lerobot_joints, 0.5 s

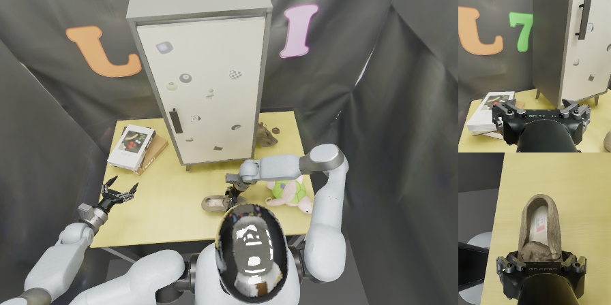R joints 21 69 -96 91 70 -28 -26, 372 41 47, -16 41 -90, 99 0 -17, 89. L joints 18 30 60 -111 -87 -24 27, 421 451 332, 88 -39 -27, -40 -92 0, 101. Camera -96 38 1315, 53 -3 -85, -8 -100 -2
{"right_j1.pos": 21.2, "right_j2.pos": 69.1, "right_j3.pos": -95.7, "right_j4.pos": 90.8, "right_j5.pos": 69.7, "right_j6.pos": -28.3, "right_j7.pos": -25.7, "right_grip.pos": 88, "left_j1.pos": 17.5, "left_j2.pos": 29.6, "left_j3.pos": 59.6, "left_j4.pos": -110.9, "left_j5.pos": -87.4, "left_j6.pos": -24.0, "left_j7.pos": 27.1, "left_grip.pos": 99}

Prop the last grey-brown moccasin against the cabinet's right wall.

{"right_j1.pos": 33.2, "right_j2.pos": 65.7, "right_j3.pos": -101.6, "right_j4.pos": 105.4, "right_j5.pos": 50.0, "right_j6.pos": -21.6, "right_j7.pos": -15.0, "right_grip.pos": 48, "left_j1.pos": 17.5, "left_j2.pos": 29.6, "left_j3.pos": 59.6, "left_j4.pos": -110.9, "left_j5.pos": -87.4, "left_j6.pos": -24.0, "left_j7.pos": 27.1, "left_grip.pos": 100}
